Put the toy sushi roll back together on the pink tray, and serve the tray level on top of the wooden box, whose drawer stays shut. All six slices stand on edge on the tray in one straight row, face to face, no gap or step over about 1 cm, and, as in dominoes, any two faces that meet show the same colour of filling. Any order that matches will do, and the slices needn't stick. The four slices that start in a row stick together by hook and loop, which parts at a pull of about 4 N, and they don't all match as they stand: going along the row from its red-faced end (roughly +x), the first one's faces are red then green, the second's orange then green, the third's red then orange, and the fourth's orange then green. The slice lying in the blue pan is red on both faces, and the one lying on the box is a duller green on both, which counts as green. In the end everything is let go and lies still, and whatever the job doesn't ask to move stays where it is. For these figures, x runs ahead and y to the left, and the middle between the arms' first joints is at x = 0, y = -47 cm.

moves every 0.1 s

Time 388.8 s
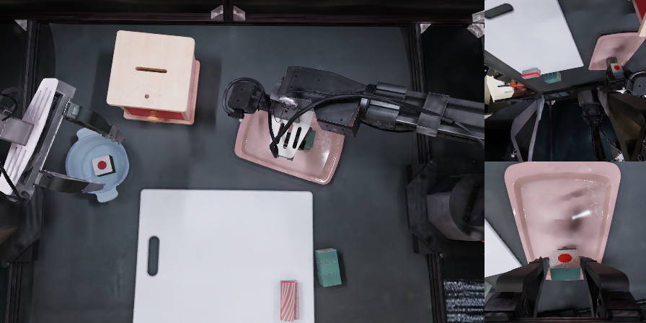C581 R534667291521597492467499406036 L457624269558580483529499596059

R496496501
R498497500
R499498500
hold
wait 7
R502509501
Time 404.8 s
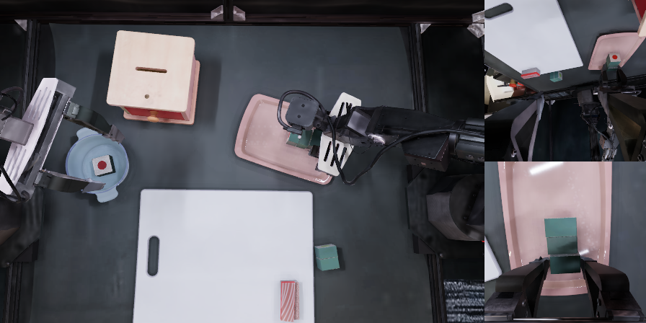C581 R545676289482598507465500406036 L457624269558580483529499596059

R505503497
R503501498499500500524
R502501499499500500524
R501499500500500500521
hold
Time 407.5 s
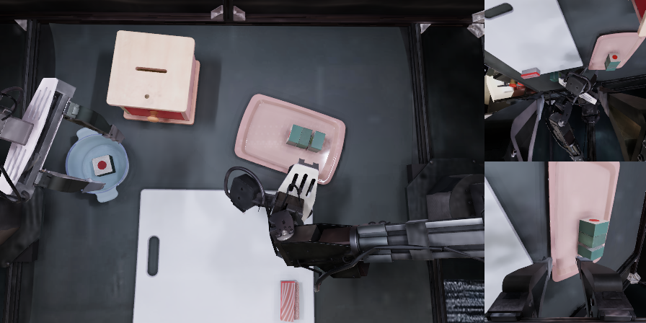C581 R536671272525579555478560423027 L457624269558580483529499596059

R490498496510499500500
R490498496510499501500
R489498495511499501500
R490498494512499502500
R491498495510499502500
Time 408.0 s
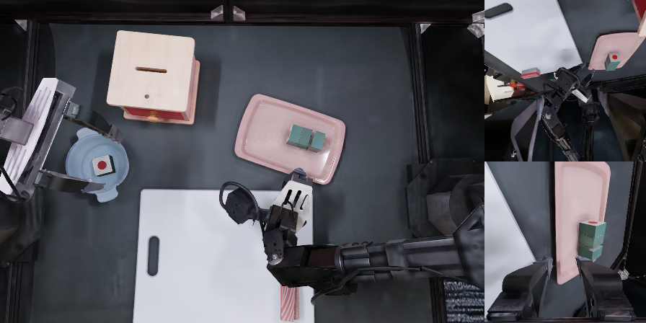C581 R534672270525571566479571433027 L457624269558580483529499596059

R493497497506500502500
R494496499503500502500
R495496501
R495496501
R496496500
R495497500
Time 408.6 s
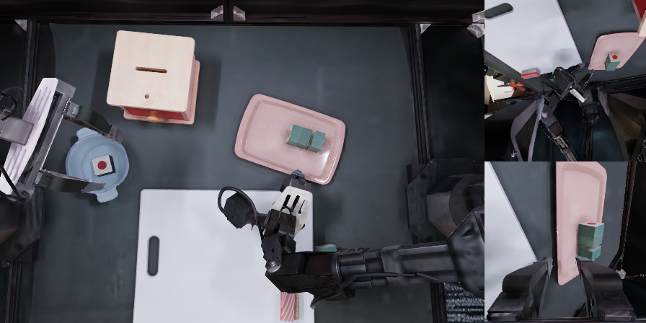C581 R533671269524569569479573435027 L457624269558580483529499596059

R496497500
R498498500
hold
hold
hold
R500511502
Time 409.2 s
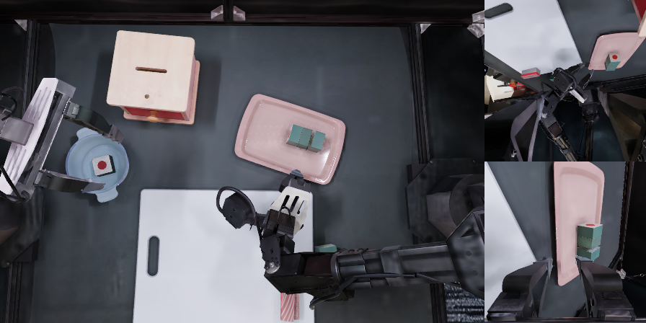C581 R532671270524568569478573435027 L457624269558580483529499596059

R501521504
R503523507
R506520509
R509513513
R511511514
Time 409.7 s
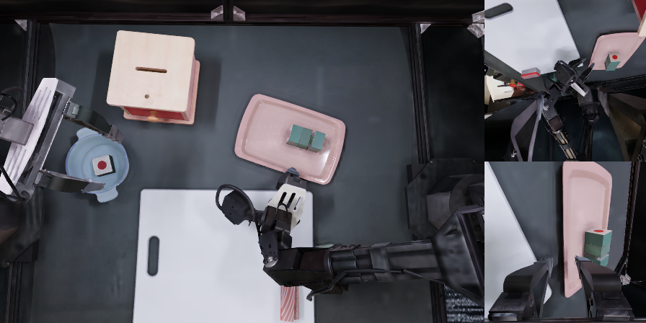C581 R531677272521568570478573436025 L457624269558580483529499596059

R511510515
R512510516499501497500
R512510515499502497500
R512510512499503497500
R512510510499503497500
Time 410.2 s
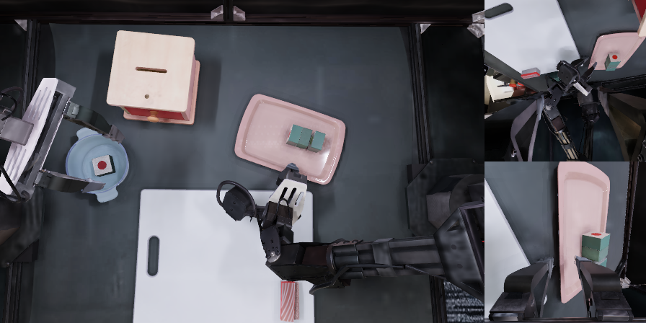C581 R531677274520568571478573436025 L457624269558580483529499596059

R512510508499503497500
R511509508498503497500
R512509509499503497500
R512510508499503497475
R512509508499503497475
R510507507499503497487
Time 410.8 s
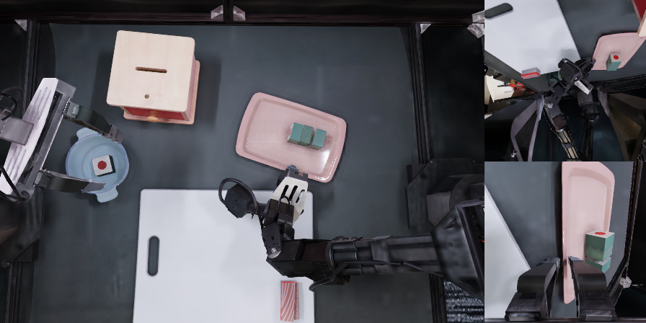C581 R533678275521568570478573435007 L457624269558580483529499596059

R507503505500502498494
R508503505500502498494
R508504505499502498494
R507495505499502498494
R506485505
R506477505
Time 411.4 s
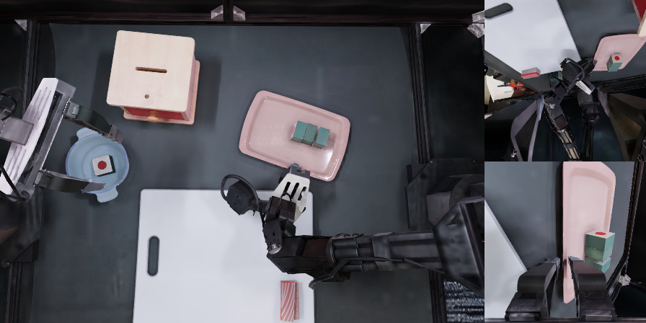C581 R535677276524569569479573435007 L457624269558580483529499596059

R502471502
R499477499
R498486499
R497491498
R497492498
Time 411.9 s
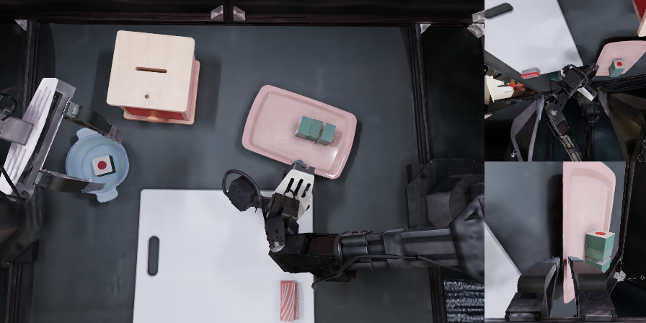C581 R535672276525568568478573435007 L457624269558580483529499596059

R497493498
R497494498
R498497499
R497498499
R499499499
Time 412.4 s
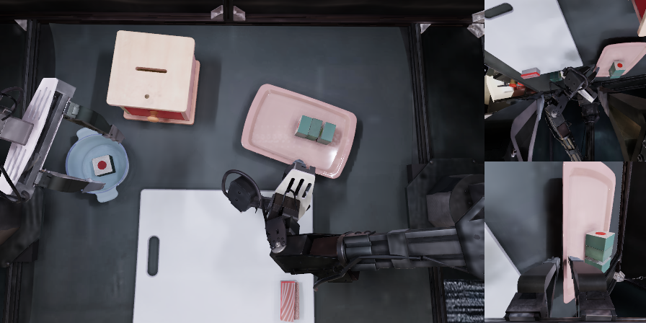C581 R535671276524569569478573435007 L457624269558580483529499596059

R499499499
R499499499
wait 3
R498490505500493500494
R495480510500485500494
R494473514500480500494
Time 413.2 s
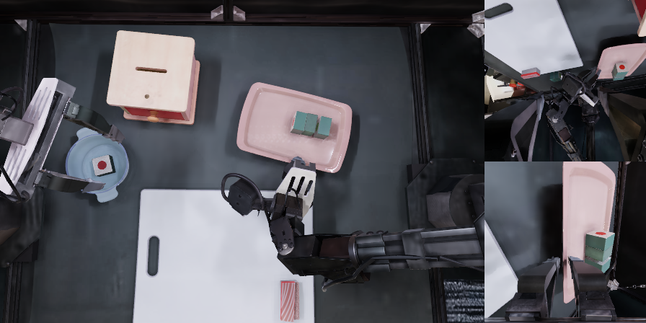C581 R533666278516569571486573433007 L457624269558580483529499596059

R495472516501479500494
R495471516501478500494
R496471517500479500494
R495473518500479500494
R495474519500479500494
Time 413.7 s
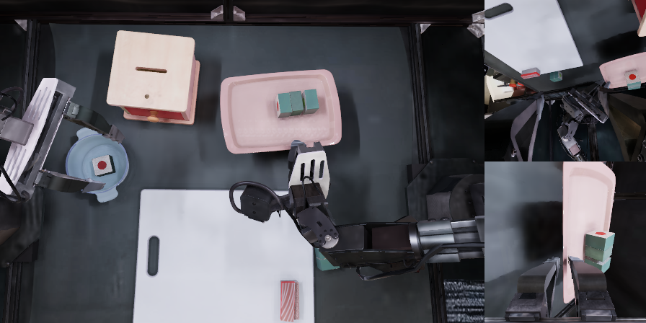C581 R530652284490569572510573432007 L457624269558580483529499596059

R493476520500479500494
R491476520500479500494
R488479521500479500494
R487481522500479500494
R484484523499479500494
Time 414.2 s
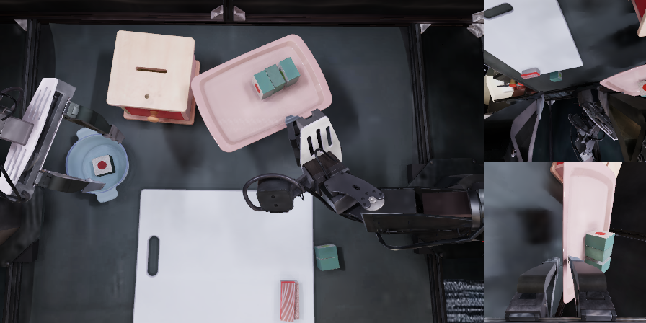C581 R525641292466568565533573440007 L457624269558580483529499596059

R482487523499479500494
R479491524498479500494
R476492523498479501494
R474493522497481503494
R473493520497482504494
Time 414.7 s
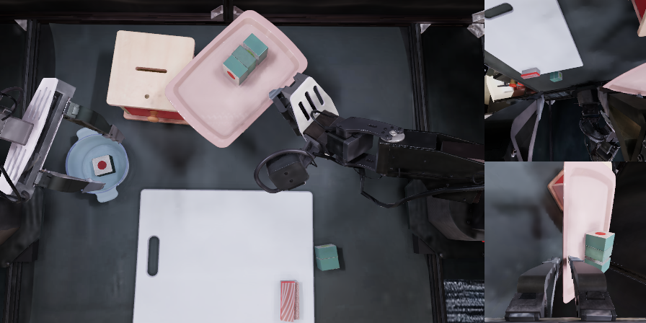C581 R517637301448569550553572455007 L457624269558580483529499596059

R474497517497485503494
R475500516497487503494
R477500514497489504494
R478501514496491504494
R480502514496492504494
